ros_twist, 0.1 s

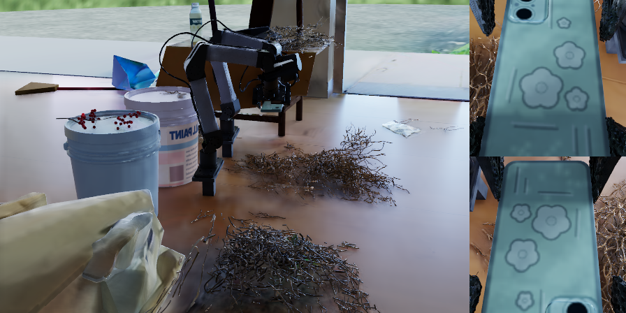R 216 -37 295, -1 68 -73, 100 1 0, 94. L 215 49 289, -1 -74 -68, -100 -2 3, 78. Camera 388 -2210 820, -14 94 -32, 99 14 -1

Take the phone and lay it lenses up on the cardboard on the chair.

right_twist: {linear: {x: 0.005, y: -0.048, z: 0.119}, angular: {x: -0.01, y: -0.01, z: -0.06}}
right_gripper: {position: 0.094}
left_twist: {linear: {x: 0.006, y: 0.027, z: 0.011}, angular: {x: 0.01, y: 0.01, z: 0.17}}
left_gripper: {position: 0.037}
